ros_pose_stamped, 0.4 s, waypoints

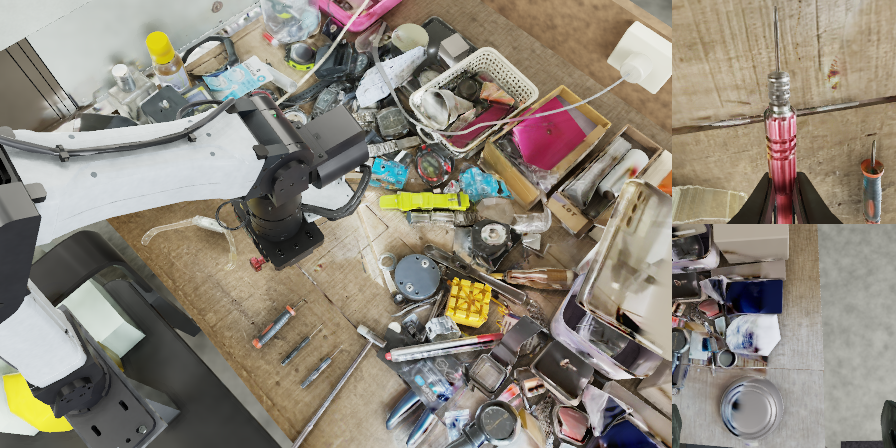R 271 -316 313, 46 1 -89, -1 -100 -2, 98. L 282 222 62, -5 2 -100, -19 -98 -1, 12. Camera 151 -11 759, 27 27 -92, 70 -71 0
right_pose: {position: {x: 0.2709, y: -0.3157, z: 0.3129}, orientation: {x: -0.972, y: 0.005, z: -0.235, w: 0.009}}
right_gripper: {position: 0.0982}
left_pose: {position: {x: 0.2818, y: 0.2221, z: 0.0619}, orientation: {x: -0.995, y: 0.093, z: 0.025, w: 0.007}}
left_gripper: {position: 0.0117}

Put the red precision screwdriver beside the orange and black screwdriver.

right_pose: {position: {x: 0.2707, y: -0.3157, z: 0.3129}, orientation: {x: -0.972, y: 0.005, z: -0.235, w: 0.009}}
left_pose: {position: {x: 0.2254, y: 0.2090, z: 0.0617}, orientation: {x: -1.000, y: 0.014, z: 0.003, w: 0.003}}
left_gripper: {position: 0.0000}
